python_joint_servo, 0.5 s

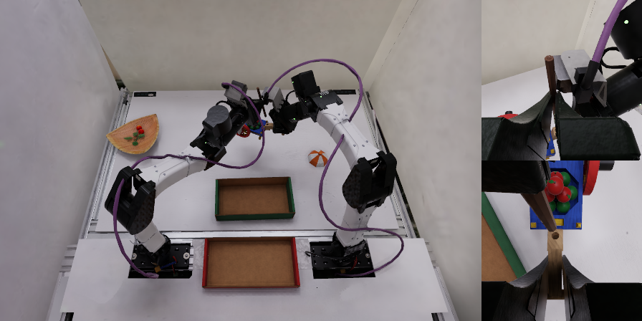R joints 19 105 102 -53 -31 -37, 393 -91 190, 28 63 -72, 91 -40 0, 14. L joints -40 94 69 33 -2 -13, 408 -35 309, 79 -60 14, -62 -76 22, 6. Camera -181 18 937, 51 1 -86, 0 -100 -1
right.servo_j([0.335, 1.834, 1.783, -0.926, -0.532, -0.640])
right.gripper.move(0.014)
left.servo_j([-0.704, 1.640, 1.200, 0.578, -0.042, -0.221])
left.gripper.move(0.006)

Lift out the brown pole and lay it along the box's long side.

right.servo_j([0.335, 1.834, 1.783, -0.936, -0.531, -0.639])
right.gripper.move(0.000)
left.servo_j([-0.701, 1.601, 1.147, 0.585, -0.030, -0.225])
left.gripper.move(0.000)
